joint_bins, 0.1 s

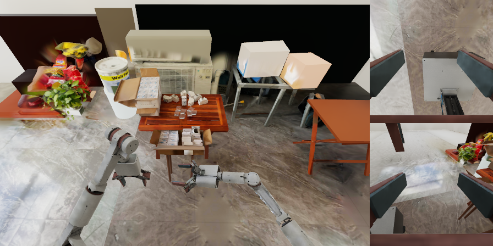R joints 112 -79 -119 -75 84 53 -74, 504 38 256, 25 90 -35, 96 -27 0, 78. L joints -100 -101 127 -114 3 129 -37, 454 203 261, 0 0 -100, 0 -100 0, 78. Torso joints 558. Base. Camera 115 0 956, 71 0 -70, 0 -100 0

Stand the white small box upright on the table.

128 128 128 128 128 128 128 255 128 128 128 128 128 128 128 255 128 131 127 128
